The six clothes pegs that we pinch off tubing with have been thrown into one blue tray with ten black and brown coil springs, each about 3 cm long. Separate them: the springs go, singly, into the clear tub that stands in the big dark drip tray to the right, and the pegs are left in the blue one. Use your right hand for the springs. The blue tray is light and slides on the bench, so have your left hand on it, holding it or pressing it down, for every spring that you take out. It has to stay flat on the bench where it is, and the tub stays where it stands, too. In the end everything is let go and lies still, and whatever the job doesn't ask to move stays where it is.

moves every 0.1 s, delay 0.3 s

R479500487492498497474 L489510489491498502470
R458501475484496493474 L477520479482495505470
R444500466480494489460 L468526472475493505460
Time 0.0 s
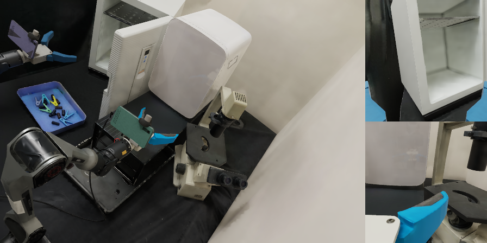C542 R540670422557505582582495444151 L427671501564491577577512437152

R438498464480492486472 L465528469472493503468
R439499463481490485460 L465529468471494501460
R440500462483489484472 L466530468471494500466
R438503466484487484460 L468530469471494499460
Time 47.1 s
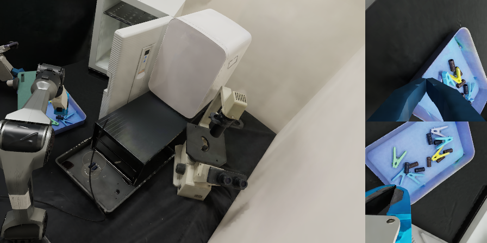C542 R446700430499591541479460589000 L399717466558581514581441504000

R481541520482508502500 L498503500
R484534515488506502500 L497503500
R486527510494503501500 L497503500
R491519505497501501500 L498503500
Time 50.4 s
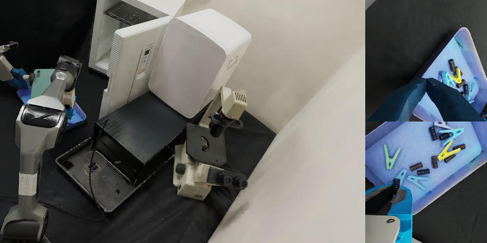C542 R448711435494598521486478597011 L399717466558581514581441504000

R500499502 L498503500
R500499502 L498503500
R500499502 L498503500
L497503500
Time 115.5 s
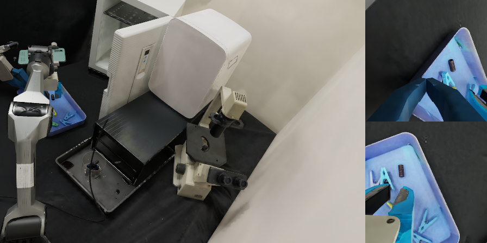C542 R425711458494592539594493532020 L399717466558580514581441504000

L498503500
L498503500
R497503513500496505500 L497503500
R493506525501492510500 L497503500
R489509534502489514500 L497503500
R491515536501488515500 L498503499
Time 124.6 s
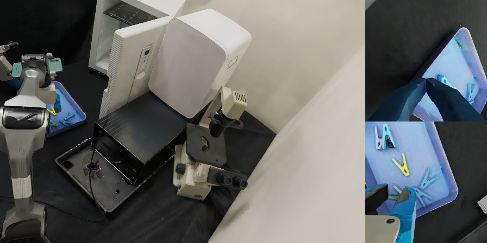C542 R428710439497594534590488543028 L399717466558580514581441504000

R491495506501495499500 L497503500
R496493501 L497503500
R497493501 L498503499
R497493500 L498503499
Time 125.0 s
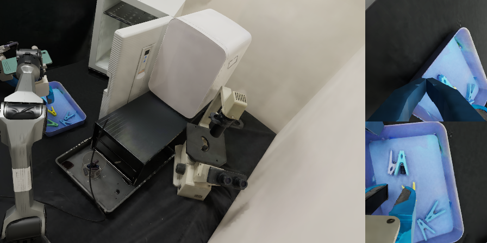C542 R420713447494594534583486553028 L399717466558580514581441504000

R498493500 L498503500
R498494501 L497503500
R498494501 L497503500
R498495501 L497503500
R499497500 L498503500
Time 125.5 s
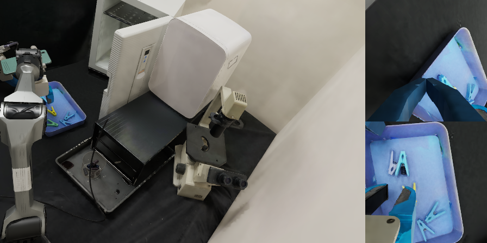C542 R420713446494594534583485554028 L399717466558580514581441504000

R499497500 L498503499
R500497500 L498503499
R500498500 L497503500
R500498500 L497503500
L497503500
L498503500
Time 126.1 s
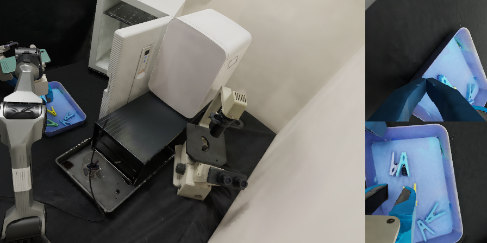C542 R419712447494594534583485555028 L399717466558580514581441504000

L498503500
L498503500
R493501515501500503500 L497503500
R487501530502500506500 L497503500
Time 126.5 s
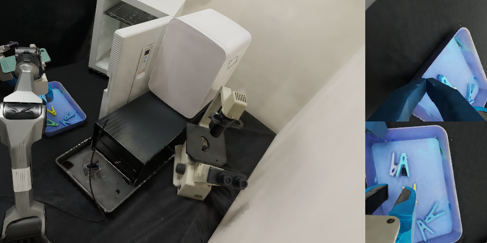C542 R419711447494594535583485554028 L399717466558580514581441504000

R481502541502500508500 L497503500
R482507542501500509500 L498503500
R490515530500501506500 L498503500
R496522518498501502500 L498503500
R500523508 L497503500
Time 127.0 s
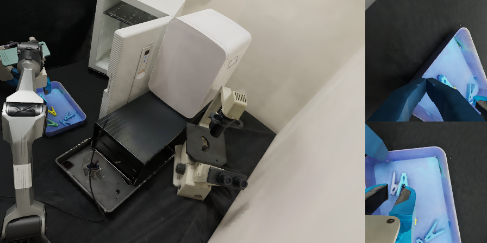C542 R412709459486591539583490555028 L399717466558580514581441504000

R502521503 L497503500
R503518500 L498503500
R503516501 L498503500
R503518501 L498503500
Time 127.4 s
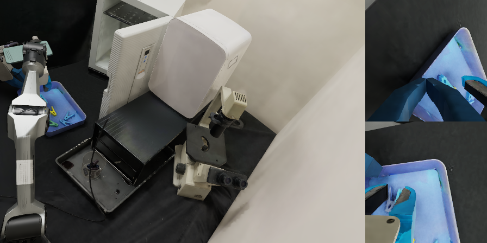C542 R410714463484591538583492555028 L399717466558580514581441504000

R503517502 L497503500
R503517501 L497503500
R504515501 L497503500
R503508502 L498503500
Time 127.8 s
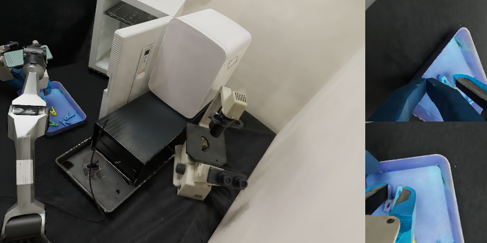C542 R410719462484592537583492555028 L399717466558580514581441504000

R503503504 L498503500
R503502503 L498503500
R503502503 L497503500
R503502503500501500472 L497503500
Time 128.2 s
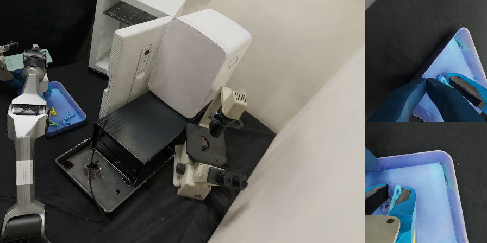C542 R410722462484591537583492555028 L399717466558580514581441504000

R503502502500501500472 L497503500
R503504501500501500484 L498503500
R503505501499501500484 L498503500
R503505501499501500484 L498503500
